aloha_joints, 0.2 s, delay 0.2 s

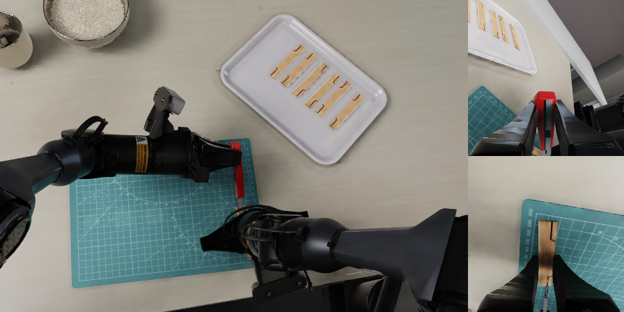R joints 65 91 -24 -24 22 -105, 150 -137 17, 23 1 -97, -9 100 -1, 14. L joints -43 121 -60 66 -64 -82, 257 -119 85, -7 -97 -23, -63 -14 77, 16. Camera -2 -1 850, 31 -15 -94, -16 -98 10
[-0.743, 2.112, -1.055, 1.157, -1.122, -1.431, 0.17, 1.141, 1.580, -0.419, -0.418, 0.392, -1.840, 0.14]

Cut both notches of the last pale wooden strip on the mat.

[-0.734, 2.131, -1.068, 1.162, -1.129, -1.419, 0.00, 1.141, 1.581, -0.420, -0.418, 0.392, -1.840, 0.00]
